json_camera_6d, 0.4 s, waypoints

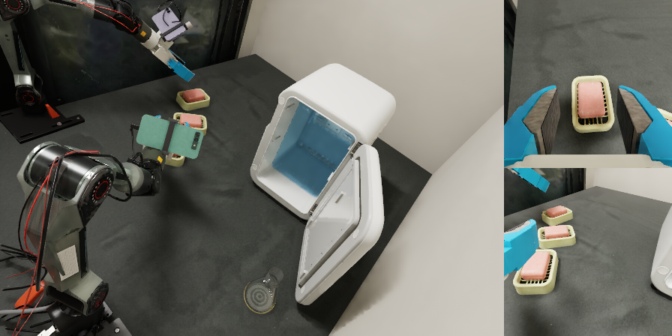R -239 -128 930, -1 -49 87, 96 23 14, 65. L -253 -368 1178, 42 25 87, 55 70 -46, 66. Camera 786, 27 -67 -69
{"right": {"position": [-0.239, -0.128, 0.930], "rotation": [0.265, -0.844, -0.466, 0.964, 0.226, 0.140], "gripper": 0.065}, "left": {"position": [-0.253, -0.368, 1.178], "rotation": [0.725, -0.671, -0.156, 0.548, 0.699, -0.459], "gripper": 0.066}}

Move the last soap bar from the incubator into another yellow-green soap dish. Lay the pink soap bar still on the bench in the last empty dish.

{"right": {"position": [-0.239, -0.114, 0.937], "rotation": [0.278, -0.862, -0.423, 0.960, 0.241, 0.140], "gripper": 0.066}, "left": {"position": [-0.253, -0.364, 1.174], "rotation": [0.732, -0.665, -0.147, 0.544, 0.701, -0.462], "gripper": 0.066}}
